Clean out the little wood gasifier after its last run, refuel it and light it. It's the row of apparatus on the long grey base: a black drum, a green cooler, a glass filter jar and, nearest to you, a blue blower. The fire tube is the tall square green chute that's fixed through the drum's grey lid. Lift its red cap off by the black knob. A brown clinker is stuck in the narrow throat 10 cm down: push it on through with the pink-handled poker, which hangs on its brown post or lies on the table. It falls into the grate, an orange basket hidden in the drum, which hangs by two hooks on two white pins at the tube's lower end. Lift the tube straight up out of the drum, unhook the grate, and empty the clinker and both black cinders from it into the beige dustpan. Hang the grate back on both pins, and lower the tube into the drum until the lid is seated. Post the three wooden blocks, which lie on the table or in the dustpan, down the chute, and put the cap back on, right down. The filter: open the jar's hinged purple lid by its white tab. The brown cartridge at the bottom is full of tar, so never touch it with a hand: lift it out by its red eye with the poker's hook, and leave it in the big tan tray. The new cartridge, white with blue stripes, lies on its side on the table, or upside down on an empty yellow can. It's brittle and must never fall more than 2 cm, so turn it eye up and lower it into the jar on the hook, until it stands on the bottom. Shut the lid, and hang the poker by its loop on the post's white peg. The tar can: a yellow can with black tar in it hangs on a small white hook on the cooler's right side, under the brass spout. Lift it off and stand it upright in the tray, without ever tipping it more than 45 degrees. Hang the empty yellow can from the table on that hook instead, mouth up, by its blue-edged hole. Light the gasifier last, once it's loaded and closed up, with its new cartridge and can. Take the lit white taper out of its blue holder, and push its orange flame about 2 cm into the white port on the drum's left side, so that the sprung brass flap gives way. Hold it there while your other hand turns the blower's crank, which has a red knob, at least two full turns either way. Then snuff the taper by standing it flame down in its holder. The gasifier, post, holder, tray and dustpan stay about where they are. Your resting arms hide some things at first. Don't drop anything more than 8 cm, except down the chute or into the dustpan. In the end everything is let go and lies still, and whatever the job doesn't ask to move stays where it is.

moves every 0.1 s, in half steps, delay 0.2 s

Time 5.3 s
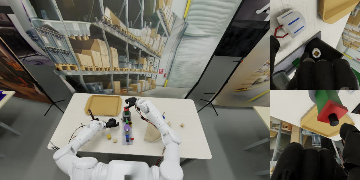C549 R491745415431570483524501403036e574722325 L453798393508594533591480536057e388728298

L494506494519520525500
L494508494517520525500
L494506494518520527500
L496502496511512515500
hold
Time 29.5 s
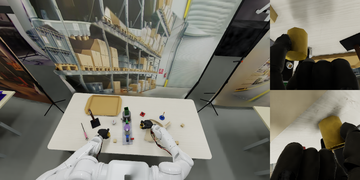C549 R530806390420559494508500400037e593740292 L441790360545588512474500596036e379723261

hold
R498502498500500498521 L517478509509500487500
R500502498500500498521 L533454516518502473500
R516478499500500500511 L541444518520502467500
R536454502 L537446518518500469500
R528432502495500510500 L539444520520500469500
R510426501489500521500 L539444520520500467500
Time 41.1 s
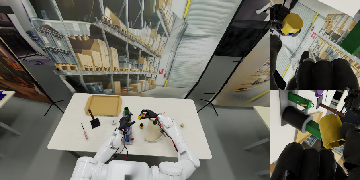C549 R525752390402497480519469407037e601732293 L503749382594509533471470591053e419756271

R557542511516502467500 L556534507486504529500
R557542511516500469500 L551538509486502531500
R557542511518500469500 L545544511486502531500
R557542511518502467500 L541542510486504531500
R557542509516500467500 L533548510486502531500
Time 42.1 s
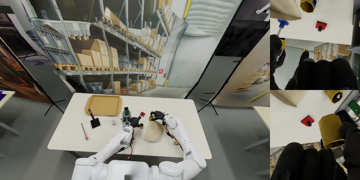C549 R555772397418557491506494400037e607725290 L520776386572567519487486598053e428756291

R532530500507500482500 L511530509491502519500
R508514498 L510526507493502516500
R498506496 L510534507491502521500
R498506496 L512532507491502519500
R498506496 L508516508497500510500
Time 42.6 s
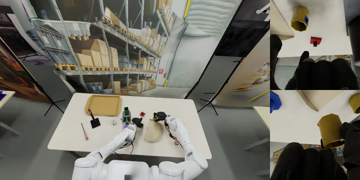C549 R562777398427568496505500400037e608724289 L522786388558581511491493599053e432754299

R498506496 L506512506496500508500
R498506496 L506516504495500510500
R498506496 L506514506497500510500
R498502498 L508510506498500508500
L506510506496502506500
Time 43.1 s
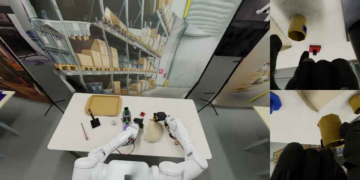C549 R562778398427568496506499400037e608724289 L523793389548588506492498600053e437752304

L506510504496502506500
L506510504496500508500
L508506502498500506500
L506500504
L502498502
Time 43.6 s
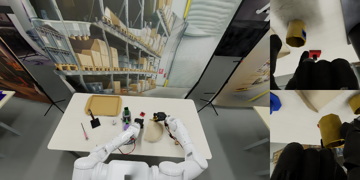C549 R562778398427568496506499400037e608724289 L524796389542591503492500600053e440751307

L504494502
L504494502
L504494502
L504494502
L504494502
L504494502
L504494502
L502496500
L502498500
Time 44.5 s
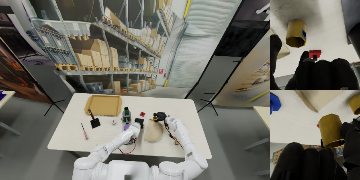C549 R562778397427568495506499400037e608724289 L524796390542591503492500600053e440750307

hold
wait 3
L500518504498502502500
L500530506
L498526504498502502500
L500522502
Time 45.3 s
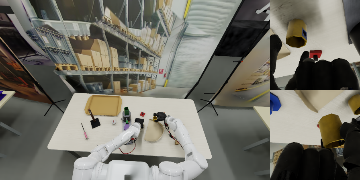C549 R562778397427568495506499400037e608724289 L525798390542591503493500600053e441750307

L502522502
L502520500
L500516498
L502516496
L502516496
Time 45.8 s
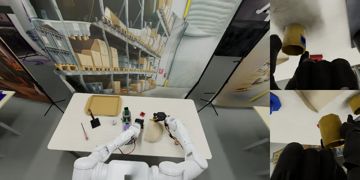C549 R562778397427568495506499400037e608724289 L525803391541591503494500600053e443750307

L502518496
L502518496
L502514496
L502508496
L500504498
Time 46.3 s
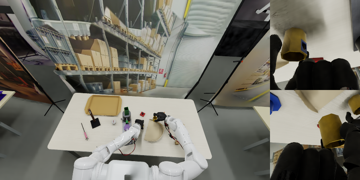C549 R562778397427568495506499400037e608724289 L525806391541591503494500600053e444750307

L500502498
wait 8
L500500500498502500477
L500500500498502500477
L498500502500500500490
L496500502
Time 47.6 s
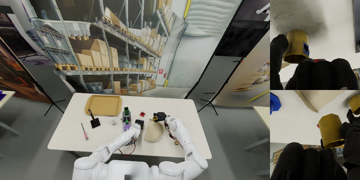C549 R562778397427568495506499400036e608724289 L526806390541591501495501600039e444750307

hold
hold
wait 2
L498488502
L500476500
L500456502
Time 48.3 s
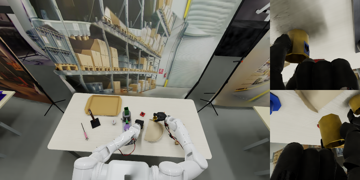C549 R562778397427568495506499400036e608724289 L525806390541591501495501600036e443750307

L500442504
L502434506
L502434504
L502458504
L502484504
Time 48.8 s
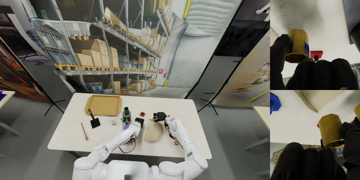C549 R562778397427568495506499400036e608724289 L525794390541591500494502600036e441749309

hold
hold
R472512498 L480480499
R444522495 L462462496500496502500
R423526490 L454450499
R423526492 L460446496502498498500
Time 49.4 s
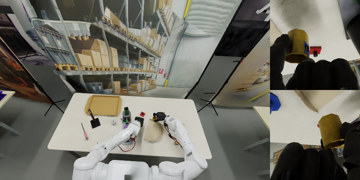C549 R559779398427568496505500400036e607725289 L523790390541591501494502600036e438749310

R425526492 L456448497502496498500
R425526492 L456450497
R425526492 L458450494502496500500
R425526492 L456450495
R425526490 L458448496502498498500
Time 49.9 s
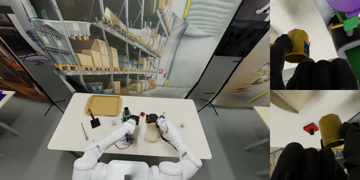C549 R540786396427568496505499400036e601732291 L510777388541591502490502599036e427747310

R425526490 L454452501502496498500
R425526492 L452452503502496500500
R425524492 L450454503502494500500
R427526492 L444458509502494500500
R427526492 L441464513500494498500
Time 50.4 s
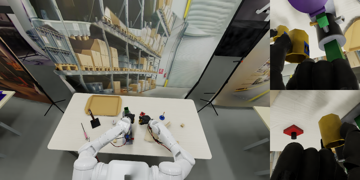C549 R524792395427568496505500400036e594737294 L499767387541591504487501599036e419745309

R436522494 L445470517500494500500
R442518493 L443478523502492500500
R446514495 L437484528502492500500
R454510497 L441488527502492500500
R476504499 L443494527500490500500
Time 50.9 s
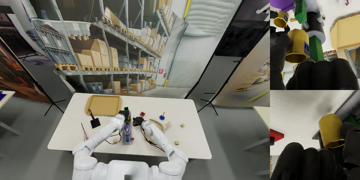C549 R508797393427568495505499400036e586742297 L485760391541591507481501598036e411741309

R494502502 L440498531500490500500
L442500533500492500500
L442502533500492500500
L438502536500490500500
L442502531500490500500
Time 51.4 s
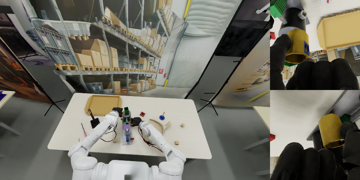C549 R503798393427568495506499400036e583743298 L471759399541591510474501597036e405739307

L444502531500490500500
L440504535500490500500
L444504533500490500500
L446512537500490500500
L448518543500492498500
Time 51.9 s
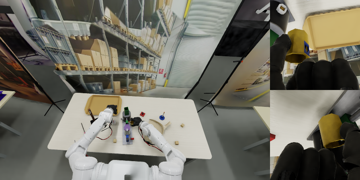C549 R503798393427568495506499400036e583743298 L456760407540591513466501594036e402737306

L454520541500492498500
L464530540500492500500
L474542544500492500500
L480544539500494500500
L490548537500496500500
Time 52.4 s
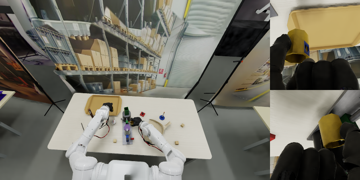C549 R503798393427568495506499400036e583743298 L445767418539590517459501591036e404737308

L494556538500496500500
L498554532
L498554532500496500500
L500558538500494500500
L502556532
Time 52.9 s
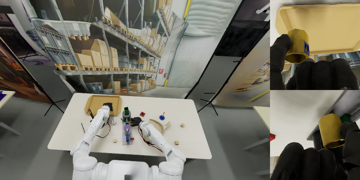C549 R503798393427568495506499400036e583743298 L443778426539590519456500590036e409739311

L500554532
L498554536500496500500
L502552532
L503528516
L499524510
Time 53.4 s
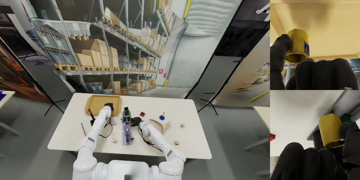C549 R503798393427568495506499400036e583743298 L442792435538590520453500588036e418739317

L501528510
L502532508
L502524508500498500500
L502518506
L504512504
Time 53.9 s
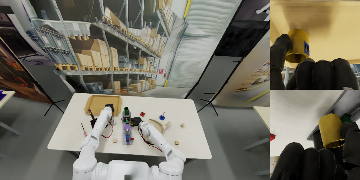C549 R503798393427568495506499400036e583743298 L442800438538590520452501588036e423738320

L504512504
L504512504
L504514502
L504512502
L504506502
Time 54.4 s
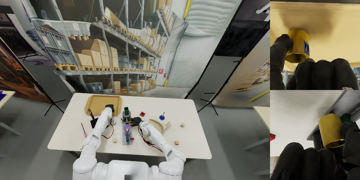C549 R503798393427568495506499400036e583743298 L442804438538590520452501588036e425737321

L504500502
hold
hold
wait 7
R496500498 L500500500500500500521
R492500498 L500500500500500500521
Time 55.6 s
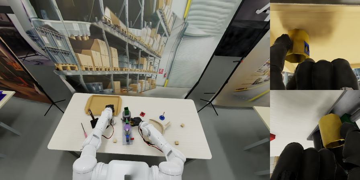C549 R503798393427568495506499400036e583744298 L442805438538590520452500588036e426737322

R486500497 L496472498500500500511
R484500497 L494444496
R484500497 L483442479502510504500
R484500499 L482458459502520506500
R486502499 L479488441503528510500
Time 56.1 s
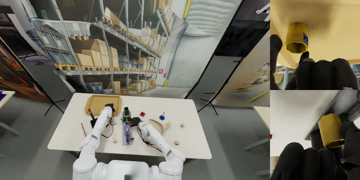C549 R501798393427568496506499400036e581744298 L442798437538590520453500589052e422737320

R488506499 L484502435503534510500
R492512498 L482512429503536510500
R494514500 L480510431503534512500
R498510500 L478510429503534512500
R500504498 L482510431503536512500
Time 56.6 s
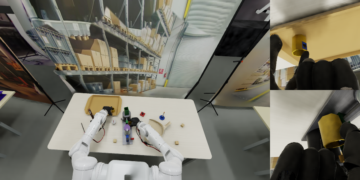C549 R498799393427568496506499400036e579745299 L437795423534593512479495598052e405738307

R502504498 L476512431503534512500
R502504498 L474510431503534512500
R502504500 L466510430503534512500
R502504500 L462510432501534512500
R502504500 L476510457500520508500
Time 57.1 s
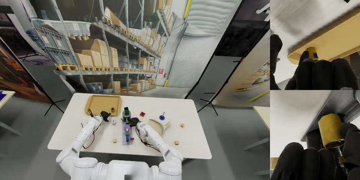C549 R497800393426568495506500400036e579745299 L432796407528596506512491599052e391733296

R502504498 L472508462500518506500
R502504498 L465506450502528508500
R502504500 L460506458501520510500
R502504500 L462508460500518508500
R502504500 L457506454502526508500
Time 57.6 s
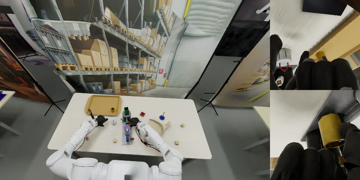C549 R497800393426568495506500400036e579745299 L424798395521598502535491593052e382725289

R502504498 L447508457500520508500
R502504498 L448508459500518508500
R502504500 L445510453500524508500
R502504500 L443510455500522508500
R502504500 L443508457500520508500
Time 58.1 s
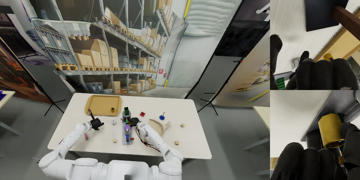C549 R497800393426568495506500400036e579745299 L413799384515599500556492583052e377717286

R502504498 L441508453501524510500
R502504498 L443508457501520510500
R502504500 L443506457500520508500
R502504500 L445506455500522508500
R502504500 L444506461500520508500
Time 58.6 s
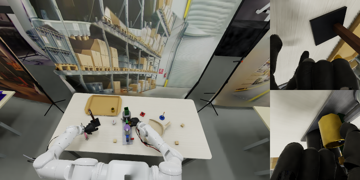C549 R497800393426568495506500400036e579745299 L400800373508600500572495569052e374710284

R502504498 L467504478500510504500
R502504498 L473500484500508504500
R502504500 L473498482502510504500
R502504500 L469500484502510504500
R502504500 L475502485500508504500
